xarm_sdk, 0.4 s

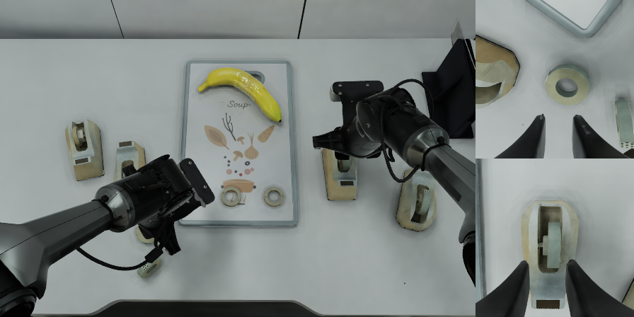R 372 -192 100, 20 0 -98, 7 -100 2, 26. L 244 162 81, 7 28 -96, -82 -52 -22, 19. Camera 5 1 875, 41 1 -91, 1 -100 0
right.set_servo_cartesian([371.7, -191.6, 99.6, 179.0, -11.6, 4.3])
right.set_gripper_position(222)
left.set_servo_cartesian([244.0, 161.6, 80.5, -167.3, 11.3, -55.0])
left.set_gripper_position(166)

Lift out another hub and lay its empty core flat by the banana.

right.set_servo_cartesian([371.6, -191.5, 99.8, 179.0, -11.6, 4.3])
right.set_gripper_position(225)
left.set_servo_cartesian([302.0, 183.4, 85.5, -172.9, 2.0, -19.0])
left.set_gripper_position(154)
